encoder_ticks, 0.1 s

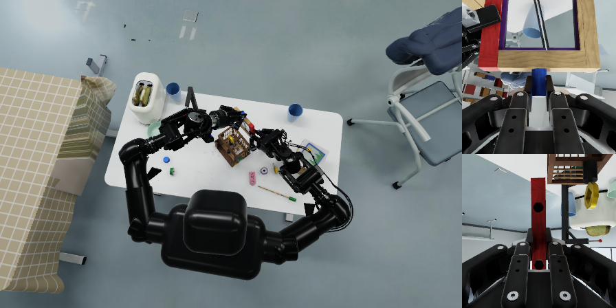R joints 52 -41 37 101 -105 34 -3, 461 -94 268, 61 59 -53, -71 71 -2, 17. L joints -87 21 -15 -74 -111 34 -11, 508 -40 336, 51 -65 -56, 69 70 -19, 17. Camera 10 -71 1444, 28 5 -96, 14 -99 -1
2644,1577,2465,3194,853,2437,2013,17,1057,2291,1877,1207,788,2436,1923,17

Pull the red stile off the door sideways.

2627,1543,2473,3224,861,2431,2018,4,1056,2291,1878,1206,787,2436,1924,3
